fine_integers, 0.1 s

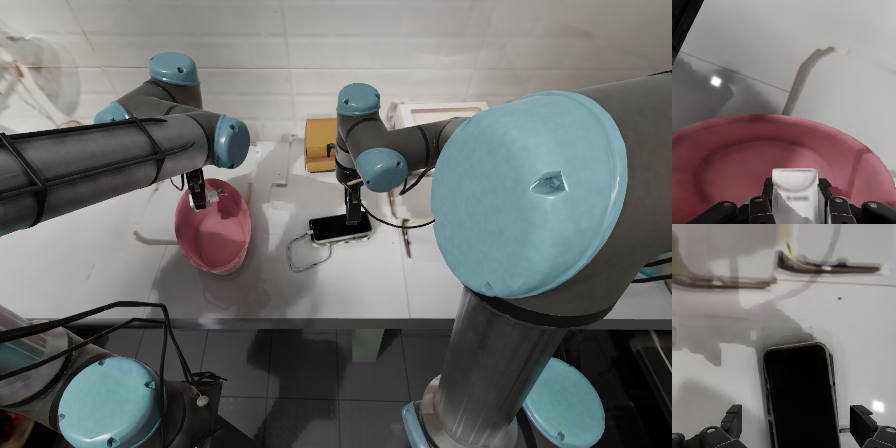R 456 -35 79, 4 2 -100, -100 -5 -4, 88. L 445 312 130, -5 14 -99, 94 35 0, 37. Camera -109 1 755, 61 0 -79, -1 -100 0
45644,-3529,7851,-22520,21327,-162,8759,44507,31156,13008,-17208,-24717,-1341,3659

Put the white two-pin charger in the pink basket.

44264,-1550,3929,-24475,19729,5,8760,44511,31155,13009,-17203,-24716,-1339,33
